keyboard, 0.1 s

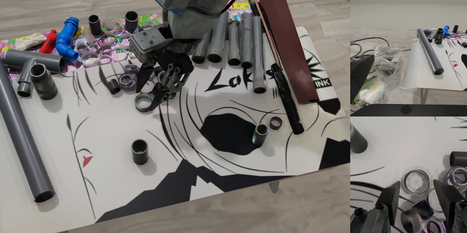R -51 682 412, -42 86 -29, -57 0 82, 44. L -247 489 64, -29 30 91, 95 -2 31, 101. Camera 705, 0 88 48, 100 0 0

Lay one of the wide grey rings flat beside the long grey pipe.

R> a1 f1 x1
